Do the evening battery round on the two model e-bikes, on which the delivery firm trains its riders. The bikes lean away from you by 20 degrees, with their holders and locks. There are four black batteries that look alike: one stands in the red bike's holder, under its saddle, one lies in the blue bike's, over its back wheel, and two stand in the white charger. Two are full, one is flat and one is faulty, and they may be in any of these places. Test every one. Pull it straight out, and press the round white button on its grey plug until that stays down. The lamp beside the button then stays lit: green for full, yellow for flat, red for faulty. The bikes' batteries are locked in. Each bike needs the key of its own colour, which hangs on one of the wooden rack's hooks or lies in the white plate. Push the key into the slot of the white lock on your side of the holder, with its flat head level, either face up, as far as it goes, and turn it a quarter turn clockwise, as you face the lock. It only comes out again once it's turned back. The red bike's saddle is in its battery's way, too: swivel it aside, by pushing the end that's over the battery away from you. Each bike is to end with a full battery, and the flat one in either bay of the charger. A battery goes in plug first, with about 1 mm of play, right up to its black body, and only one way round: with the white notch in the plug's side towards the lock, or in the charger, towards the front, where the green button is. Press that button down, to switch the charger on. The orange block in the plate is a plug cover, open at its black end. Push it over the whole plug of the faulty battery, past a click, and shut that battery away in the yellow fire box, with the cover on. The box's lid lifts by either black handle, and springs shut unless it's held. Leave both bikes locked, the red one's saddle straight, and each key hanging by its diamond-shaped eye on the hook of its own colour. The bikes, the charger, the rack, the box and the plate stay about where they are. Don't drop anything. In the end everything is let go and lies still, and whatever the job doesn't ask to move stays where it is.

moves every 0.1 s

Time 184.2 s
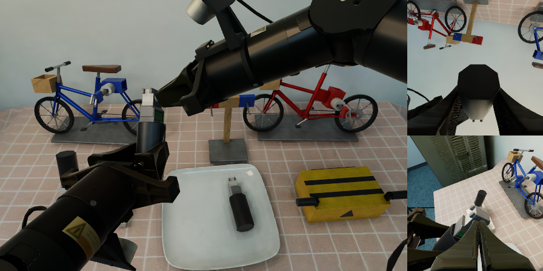C545 R485553322415550518531518593000 L481566309534530589407522529036

R540486493503499496500 L504530508487497506490
R537488493504498496500 L500535510485494506490
R533498497508497492540 L498542511483492507490
R528508501511497488540 L497546512481491508490
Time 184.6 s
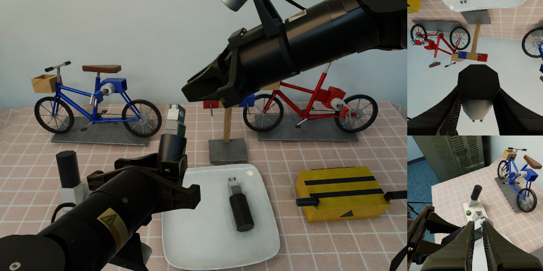C545 R494551322418554520531512594020 L487575311535544583406517530036

R523511503511497488540 L496540511483491507490
R525513504511497487522 L497542510482492507490
R527514505512496486508 L497545510481492508490
R525511504511497488500 L496541509483492507490
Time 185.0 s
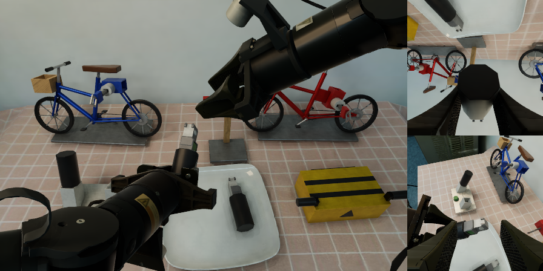C545 R500555324424561523529499596051 L490585313530557576405512528036

R526512505511496487500 L497543508482491508490
R528512505511496486500 L498545509481491508490
R526509504510496487500 L496541508483491508490
R528510504510496486500 L496543507482491508490
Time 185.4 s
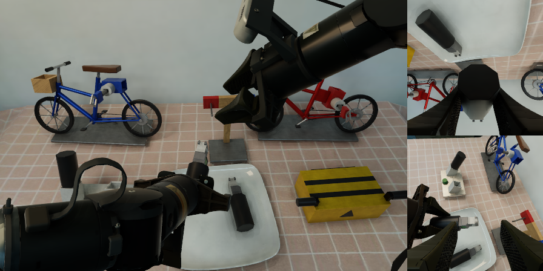C545 R507561327433569528523483596051 L494598315522573565404506526036

R530510505511496485500 L496545507480491509490
R528508504509496487500 L495540506482491508490
R531509504510496485500 L494543503484492506490
R534510505511495483500 L492546502487491505490
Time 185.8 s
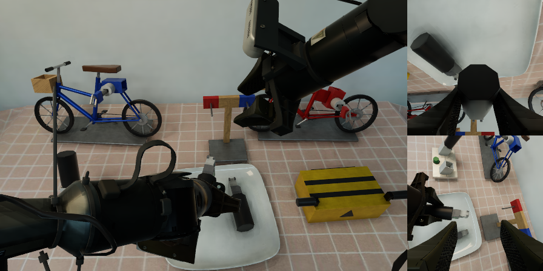C545 R514565329443575533515470594051 L497610317516583554404501526036

R528507503508496486500 L489537502490491504490
R531507504508496485500 L487536501493491502490
R535508505509495483500 L486537501495490501490
R541509506510494480500 L486536500496490500490
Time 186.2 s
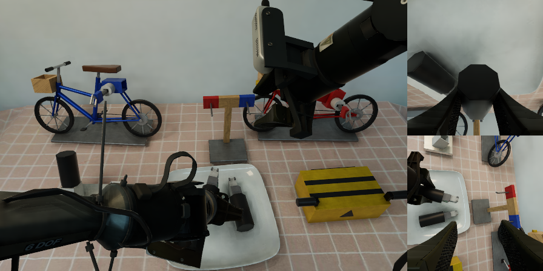C545 R522568332454581537503460591051 L499620317515585550404501527036

R543509507510493478500 L482533500496490501490
R544507506510493477500 L481527500496490501490
R545506506509493477500 L481523500497490502490
R534502502506495484500 L480518500497489502490
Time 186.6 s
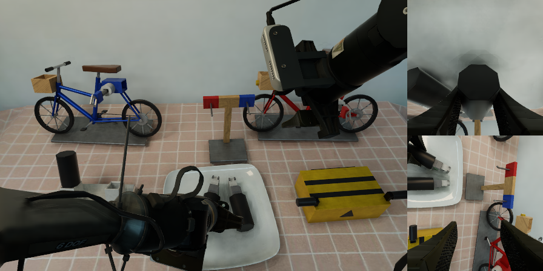C545 R533571336470585543485451586051 L499626317515585550404501527036

R532501501505496486500 L480513501497489502490
R530500500504496486500 L479510501497489502490
R531500500504496486500 L479509500496490502490
R525499498503498489500 L479509500496490502490
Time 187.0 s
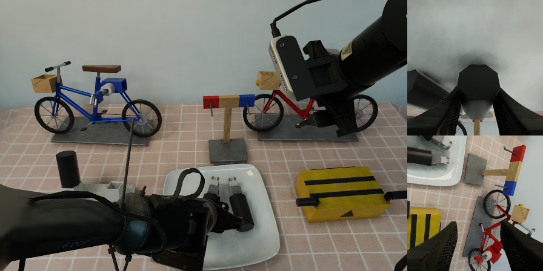C545 R540572337479586546474450582051 L499627318515585550404502527036

R522499497502498491500 L480509500496490502490
R520498497502499492500 L483508499497491502490
R520498497502499492500 L488505499498493502490
R520498497502499493500 L491503500499495501490
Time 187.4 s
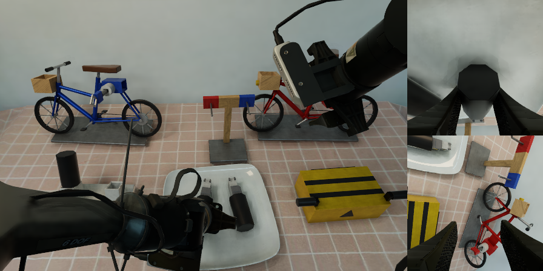C545 R544573338485587548468450581051 L495628317511586549402501520036

R519498497501499493500 L495501500
R519497497501499493500 L498500500
R519497497501499493500
R517498497501499495500
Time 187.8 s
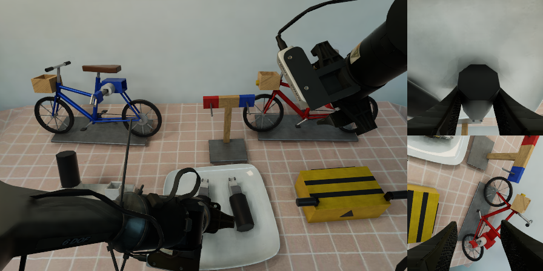C545 R547573339489587549463451579051 L495629317511587549402501519036

R513497496501500497500
R510497495
R509496496
R508496496
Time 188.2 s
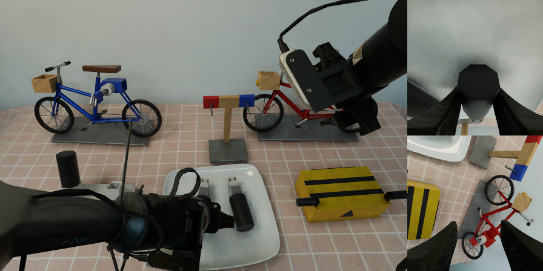C545 R548573338490587549462451579051 L495629317510587549402501519036

R508496496
R507497497
R505499498
R503500498
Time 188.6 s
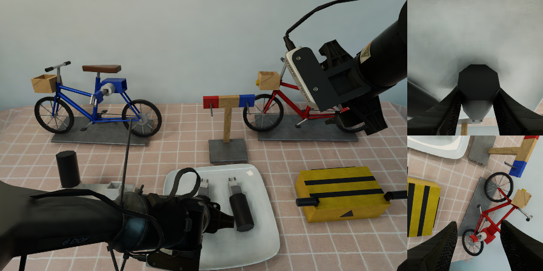C545 R549572338490586550462451578051 L495629317510587549402501519036

hold
hold
hold
hold
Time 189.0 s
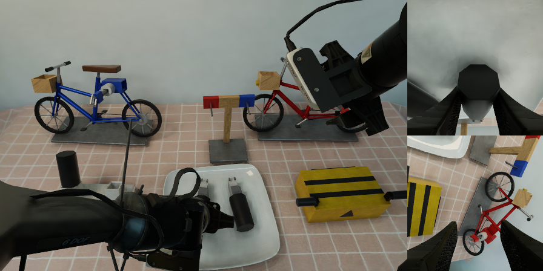C545 R550572338491586549462451579051 L495629317510587549402501518036

hold
L500500500500501500517
L500500500500501500517
L500500500500501500514
hold
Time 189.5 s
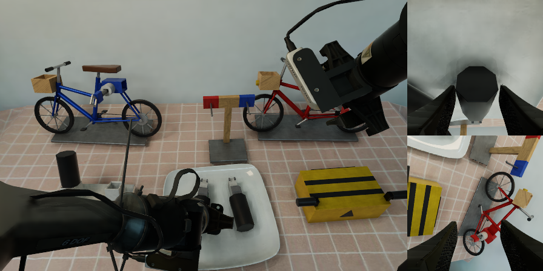C545 R550572338491587549462451579051 L494629317510587549402500518051

L502499501
L502499501
L502499500
L502499500
L502499500
L502489500
L501479500
L501465500
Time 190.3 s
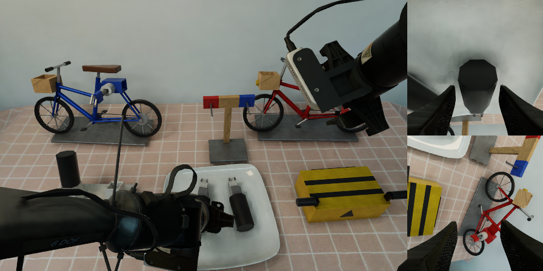C545 R550572338491587549462451579051 L494626317511587549402501520051

L500457501
L512463502499493501500
L525473502499488501500
L535487499499484501500
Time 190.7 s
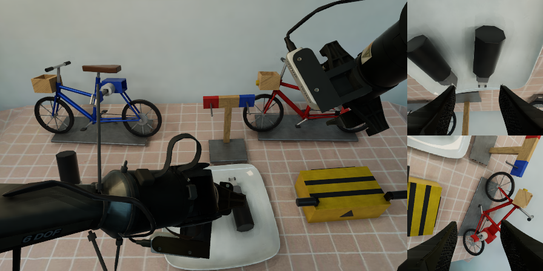C545 R550572338491587549462451579051 L498613319509586550401502515051

L536499495499483501500
L531505493498484501500
L518506494498489501500
L514505494499491501500
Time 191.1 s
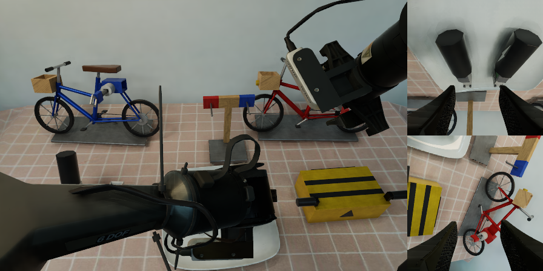C545 R550572338491587549462451579051 L509613318501587550400502499051

L513505493500491501500
L515505493500492501500
L513505493500493501500
L510505495500494501500
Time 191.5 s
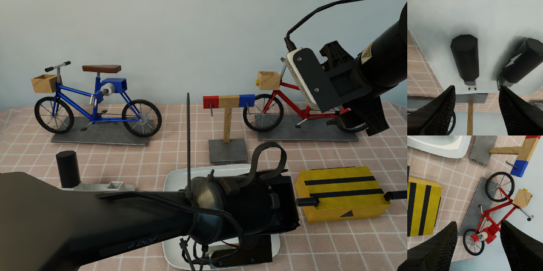C545 R550572338491587549462451579051 L514613316498586550400502492051

L509505495500494501500
L509504495500495501500
L509504495500495501500
L508504495500495501500
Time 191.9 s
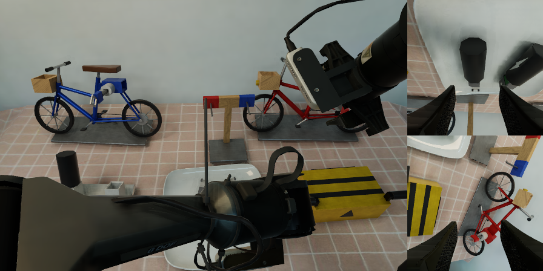C545 R550572338491587549462451579051 L516614315495586551401502488051

L505504496500496501500
L502504496
L501504497
L501503497
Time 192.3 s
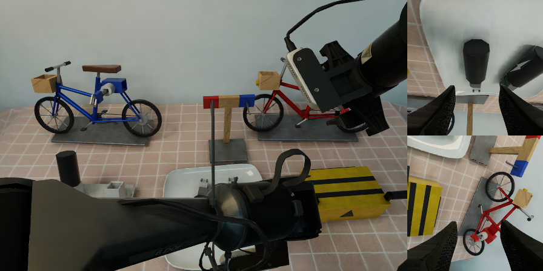C545 R550572338491587549462451579051 L517614315495586551401502486051

L501503497
L501503498
L501503498
L501502499
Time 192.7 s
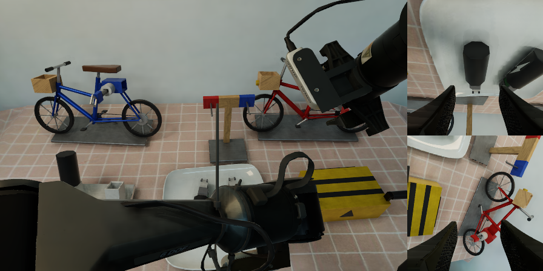C545 R550572338491587549462451579051 L517614314493586550401501485051

hold
hold
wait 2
L499511504
L499520507
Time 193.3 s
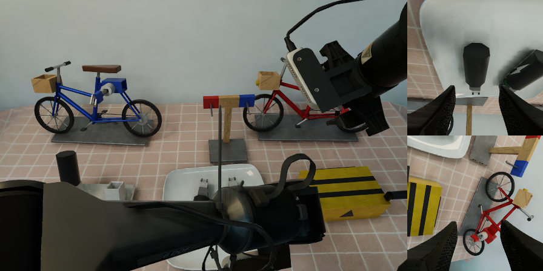C545 R550572338491587549462451579051 L517616314493586550401501484051

L499520507499501500500
L499521508
L498519510
L498518509
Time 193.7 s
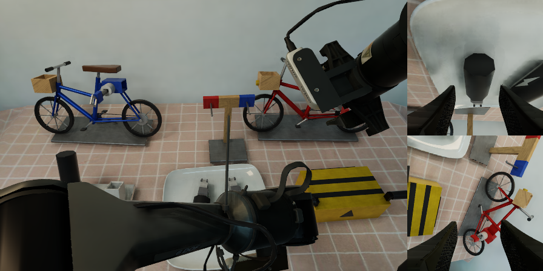C545 R550572338491587549462451579051 L518622315493587549401501485051

L498513508
L498511507
L497510507
L497511507
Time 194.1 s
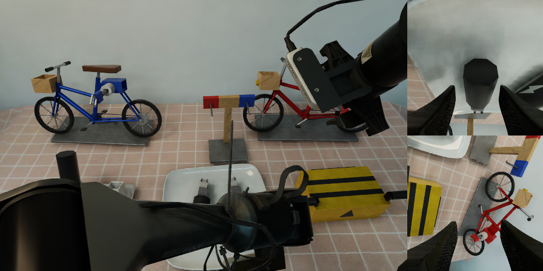C545 R550572338491587549462451579051 L518625316493587549401501485051

L497511506
L497511506
L497511506
L497508506
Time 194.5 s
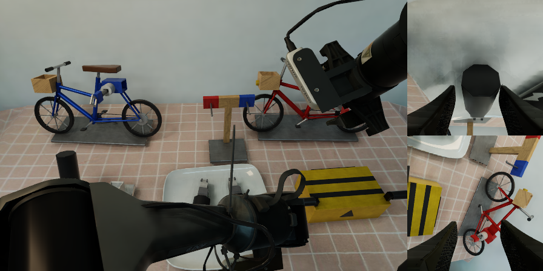C545 R550572338491587549462451579051 L518628317493587549401501485051

L498505505
L498503504
L498502504
L498502504
L498502504501501500460
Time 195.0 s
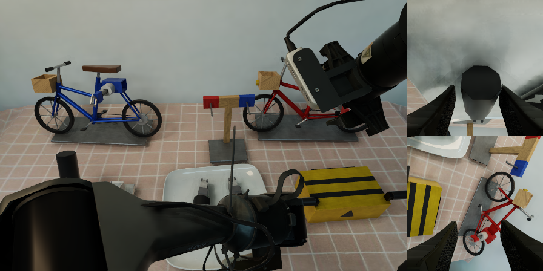C545 R550572338491587549462451579051 L517629318493587549401501485044

L498502503501501501460
L498501502500500501462
L498501501500500501464
L499501500500500500464
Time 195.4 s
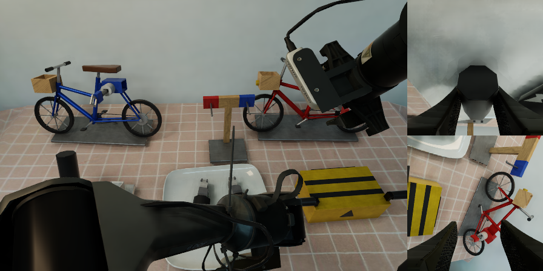C545 R550572338491587549462451579051 L517629318493587550401501485036

L499501500500500500464
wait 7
L499489500
L499476500
L497463501500499498490
L497449501500498496490
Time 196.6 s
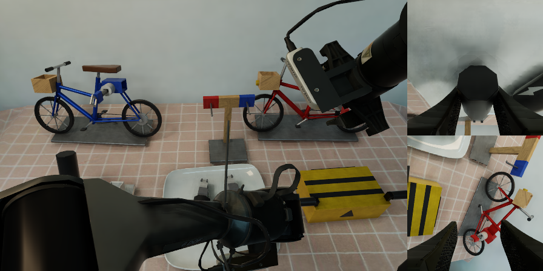C545 R550572338491587549462451579051 L515625319492587549401500485036

L501449502501498494490
L497457506501491490490
L493466510501485488490
L488473513500480486490
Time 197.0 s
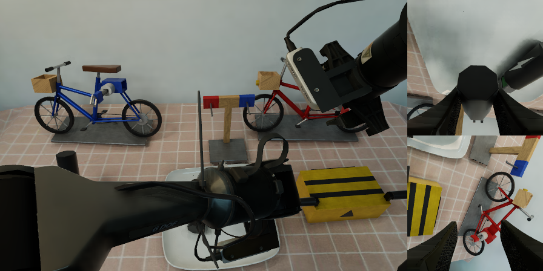C545 R550572338491587549462451579051 L513616321494587548403507475036

L487476513500478485490
L486478513500478484490
L486480512500478484490
L487481511501478484490
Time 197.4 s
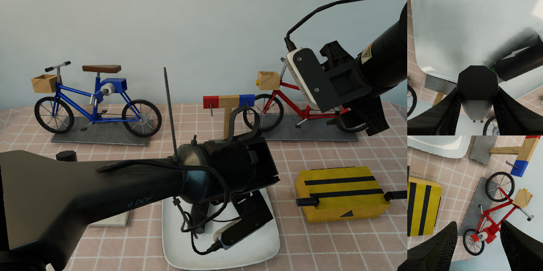C545 R550572338491587549462451579051 L505613326492588546414518452036

L488481511501478484490
L489480511502479484490
L489480511502479484490
L489480511502479483490
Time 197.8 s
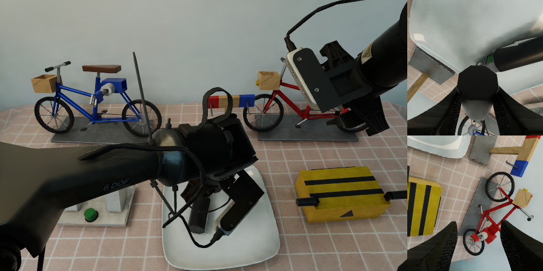C545 R550572338491587549462451579051 L499611329492589545432528433036

L489480511502478483490
L489480510502478483490
L489479510502478484490
L488479510502479484490
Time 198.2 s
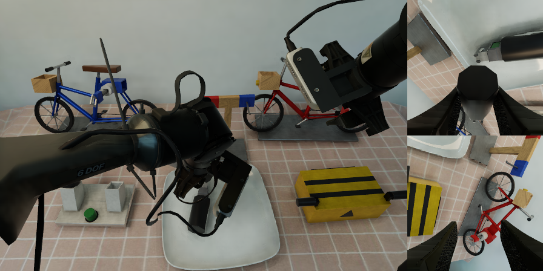C545 R550572338491587549462451579051 L493608333493590544455536419036

L488479510502479483490
L488479509503478483490
L489479509503478483490
L490479509503478484490
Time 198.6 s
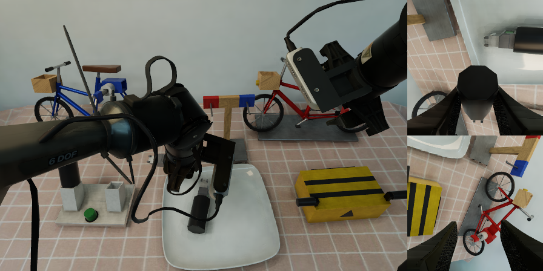C545 R550572338491587549462451579051 L486606336494590543481541411036

L489479509503479484490
L489479508503479483490
L489479508504479483490
L489479508504478483490
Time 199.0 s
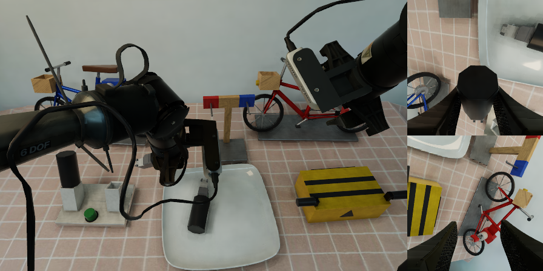C545 R550572338491587549462451579051 L480604338495590543509543410036

L489478508504478484490
L489478508504478484490
L489478508505479484490
L488478508505479483490
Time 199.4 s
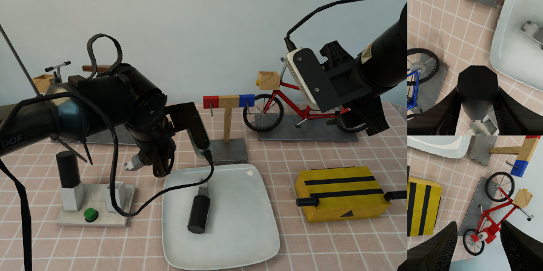C545 R550572338491587549462451579051 L473601340495590543536542417036

L488478508505479483490
R488508496499495497500 L490478507505480484490
R476517492498490494500 L491478507505481485490
R473519491498489493500 L495480506505485487490
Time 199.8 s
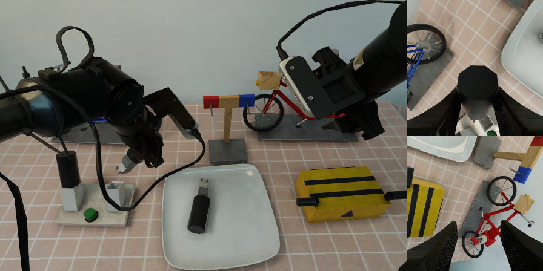C545 R546574335491587548456454577051 L467599341496590544559537428036

R469522491498487492500 L495480506505485488490
R467525492498486492500 L494479505505485487490
R471523494498488493500 L496480505505487488490
R469524493498487493500 L495479505506486488490
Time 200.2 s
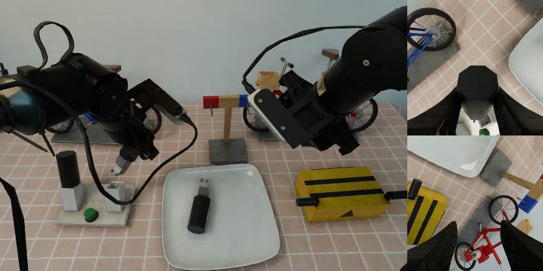C545 R537581332492589544442460571051 L463597342497590544573532440036

R466525492498486492500 L494479506506485487490
R470522493499487493500 L495480506506486488490
R468524492498487492500 L495479506506486488490
R466525491498486492500 L494478505506485487490
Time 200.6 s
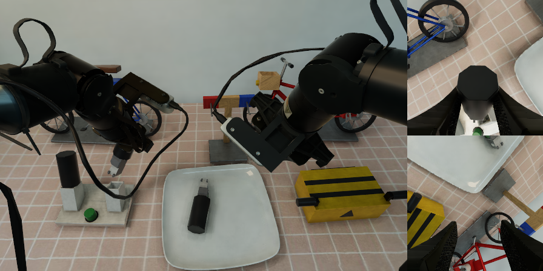C545 R528588329494591541429467563051 L459596343497589545585527454036

R470523493498487492500 L495479505506487488490
R468522492499486493500 L494479505506486488490
R465522492499485493500 L494478506506485487490
R468519493500487494500 L495479505506487488490
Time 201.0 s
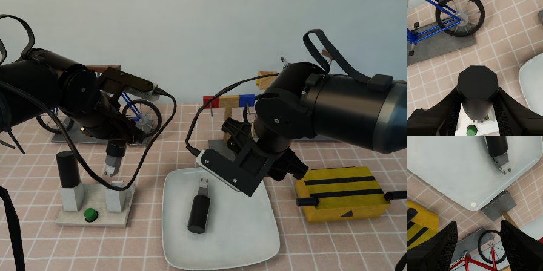C545 R519596325496593537418476552051 L454594343497589546593519469036

R466520492499486493500 L495479505507486488490
R464521492499485492500 L494479505507486488490
R468519493499487493500 L495479505507487489490
R468521491499487493500 L495486504507488489490
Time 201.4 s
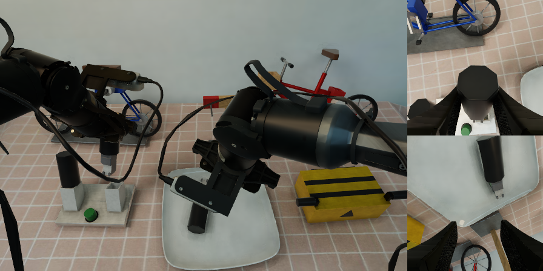C545 R509602322497594535410483540051 L450592343497588548598511485036

R470520491498487492500 L497491502507490490490
R471519491498487492500 L498495502506491491490
R481513493499491494500 L501491504506494493490
R484512494499493495500 L504491504506497494490
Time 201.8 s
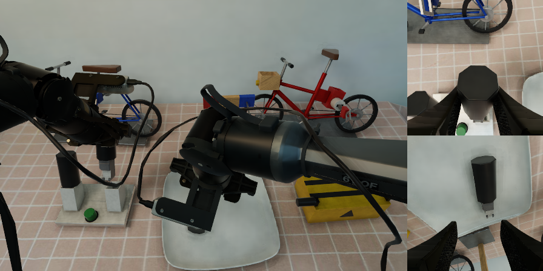C545 R501608320499594533405489529051 L448596342497588548600506494036

R485511495499493496500 L506491504506499496490
R485511496499493496500 L507492504506500496490
R487510496500494496500 L507491504506500497490
R488508496500495497500 L507490505506500497490
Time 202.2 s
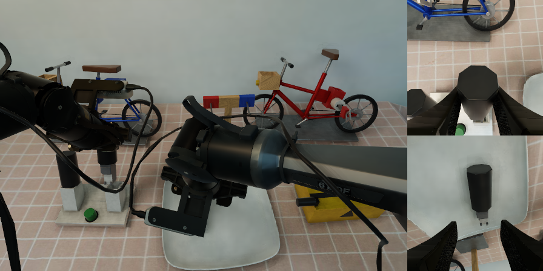C545 R497611319501595532403493523051 L448598341498587548600504496036

R490507496500496497500 L507489505506500497490
R490506496499496497500 L506489505506501498490
R491506496499496497500 L506489505505501498490
R491507497499495497500 L506489505505501498490
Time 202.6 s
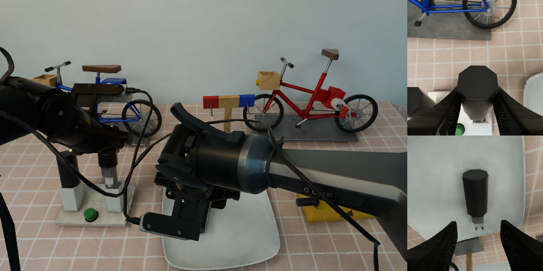C545 R495612318501595532402495520051 L448600341498587548600504497036

R493506497500497498500 L506487506506501498490
R495504497 L506487506506501498490
R496502498 L506486507505501498490
R497502499 L506485506505502499490
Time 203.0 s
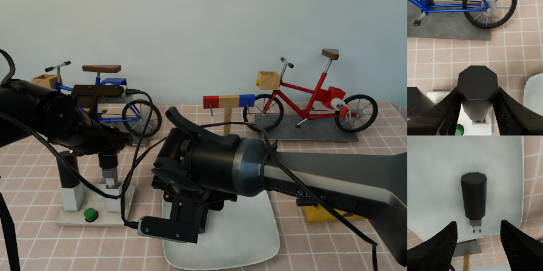C545 R494613318502595532402496518051 L448600341499587549600503497036

R497502499 L506485506505502499490
R497502499 L506485506505502499490
R498502499 L506486506505502499490
L505488506504501499490
L504492504503501499490
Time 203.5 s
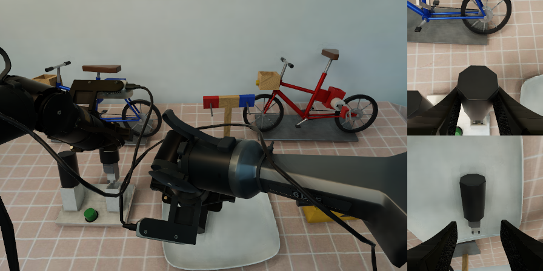C545 R493613317502595532402496517051 L449598342500586551600503496036

L502496502
hold
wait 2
L500503499
L500505497
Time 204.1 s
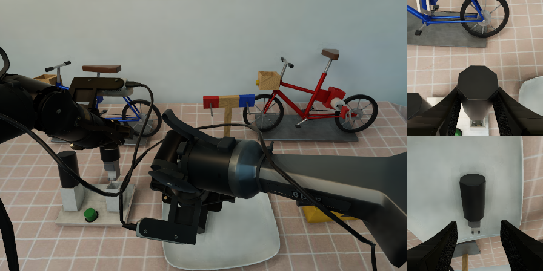C545 R493613317502595532402496517051 L449596343500585553600502496036

L500506497
L499509494499499500490
L498511493
L498510494
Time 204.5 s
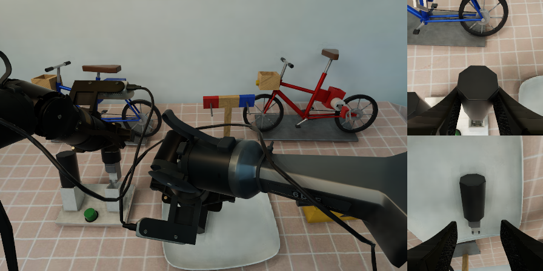C545 R493613317502595532402496517051 L449598342501584554600502496036

L498509495
L498509495
L499511494
L499512493
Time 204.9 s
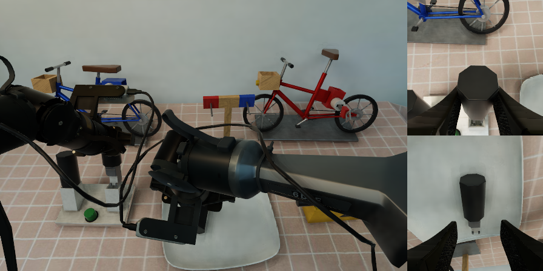C545 R493613317502595532402496517051 L450600341501584554600502496036

L499512493
L499512494
L499514493
L499516492497498500490
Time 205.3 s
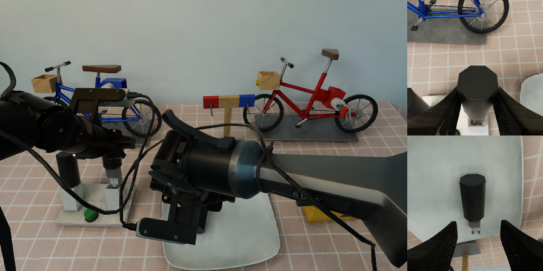C545 R493613317502595532402496517051 L450600340501583555600502496036

L499518492497498500490
L499520490497498500490
L500500500500500500490
L500500500500500500490
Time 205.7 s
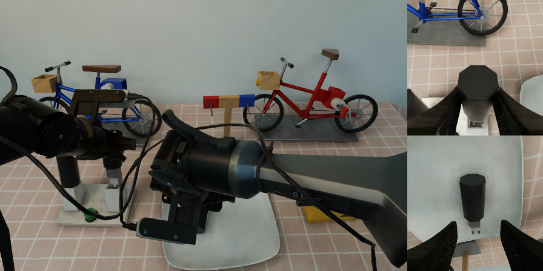C545 R493613317502595532402496517051 L450600341501582557600502495036

L499502499
L499503498
L499503498
L498502500498498500490
L496500501497497500490
L495501500496497500490
